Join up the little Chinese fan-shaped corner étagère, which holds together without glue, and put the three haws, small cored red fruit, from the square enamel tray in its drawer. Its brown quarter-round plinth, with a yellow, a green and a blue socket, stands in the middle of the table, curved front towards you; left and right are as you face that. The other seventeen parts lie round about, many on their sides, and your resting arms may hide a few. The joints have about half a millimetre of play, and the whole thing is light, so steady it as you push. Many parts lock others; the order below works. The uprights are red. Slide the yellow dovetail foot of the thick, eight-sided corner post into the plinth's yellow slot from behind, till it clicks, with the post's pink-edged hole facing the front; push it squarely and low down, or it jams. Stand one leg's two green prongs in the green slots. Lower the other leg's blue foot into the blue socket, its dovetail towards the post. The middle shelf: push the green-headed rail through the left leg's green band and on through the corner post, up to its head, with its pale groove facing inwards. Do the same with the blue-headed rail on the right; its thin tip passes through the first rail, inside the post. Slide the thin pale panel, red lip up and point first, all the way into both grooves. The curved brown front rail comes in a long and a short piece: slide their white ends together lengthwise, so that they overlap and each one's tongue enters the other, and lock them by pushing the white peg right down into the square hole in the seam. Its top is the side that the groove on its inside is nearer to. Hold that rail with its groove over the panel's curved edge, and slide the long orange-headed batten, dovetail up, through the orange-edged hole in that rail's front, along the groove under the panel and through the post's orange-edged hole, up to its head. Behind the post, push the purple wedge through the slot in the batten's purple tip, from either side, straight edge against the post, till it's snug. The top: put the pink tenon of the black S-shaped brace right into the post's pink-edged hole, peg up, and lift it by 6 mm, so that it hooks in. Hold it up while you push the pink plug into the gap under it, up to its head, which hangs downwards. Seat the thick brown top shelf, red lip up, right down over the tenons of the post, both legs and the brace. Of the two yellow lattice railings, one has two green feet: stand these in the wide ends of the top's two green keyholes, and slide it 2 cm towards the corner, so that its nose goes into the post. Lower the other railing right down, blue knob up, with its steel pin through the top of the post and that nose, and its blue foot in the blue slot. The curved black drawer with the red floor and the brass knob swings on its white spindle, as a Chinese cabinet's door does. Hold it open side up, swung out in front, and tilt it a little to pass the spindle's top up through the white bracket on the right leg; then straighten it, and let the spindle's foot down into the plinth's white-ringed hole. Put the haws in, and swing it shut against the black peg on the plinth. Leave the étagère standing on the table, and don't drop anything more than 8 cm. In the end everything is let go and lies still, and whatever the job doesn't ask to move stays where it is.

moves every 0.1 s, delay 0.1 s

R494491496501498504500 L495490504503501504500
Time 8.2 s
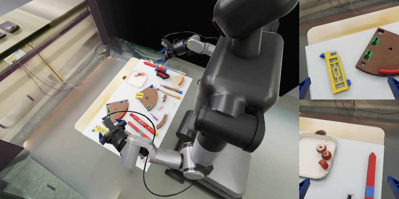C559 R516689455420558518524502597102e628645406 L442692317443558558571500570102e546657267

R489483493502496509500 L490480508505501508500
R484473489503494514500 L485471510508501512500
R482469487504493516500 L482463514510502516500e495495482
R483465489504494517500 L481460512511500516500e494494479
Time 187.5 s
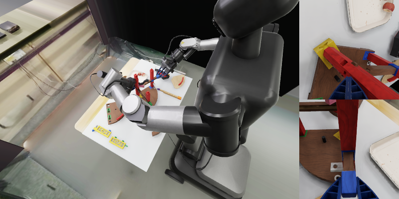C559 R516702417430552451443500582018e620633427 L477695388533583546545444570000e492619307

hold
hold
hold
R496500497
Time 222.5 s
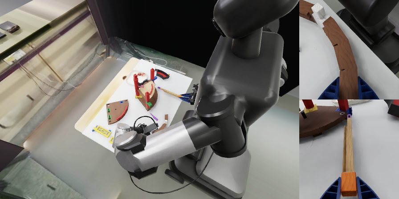C559 R559721385416540536545516588019e652632360 L511724316564573525538499407022e489619268

R499493500
R501497500
hold
hold
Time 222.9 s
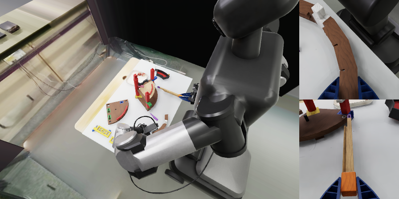C559 R558719385416540536545516588019e653631361 L511724316564573525538499407022e489619268

hold
R502494500495498501490 L500490500
R502489499491497502490 L501479500
R505481498487496504490 L493475492500498500490
R508477495483496505490 L486478484500496501490
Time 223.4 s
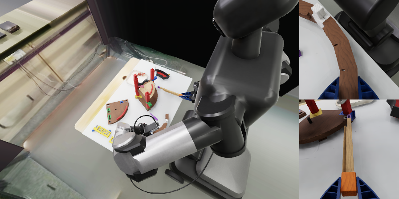C559 R559716385414541530543526587019e657628366 L512719315564573525538498408022e488615265

R511478494485495504490 L485473484500492500490
R512480493487496504490 L487466492501490500490
R511482494488497504490 L488466495501491500490
R513483493489496503490 L493468507501491501490
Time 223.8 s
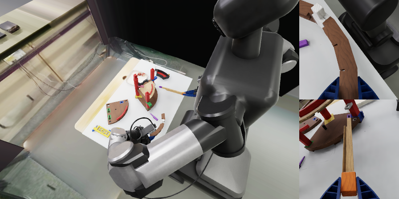C559 R563707383410541517536547581019e663621380 L507709309561573532549498413022e489605255

R514482493488496503490 L498467518501491501490
R514482493488497504490 L501467521501493500490
R514483493489496504490 L502471523501493500490
R515483492488496503490 L504474528501493501490
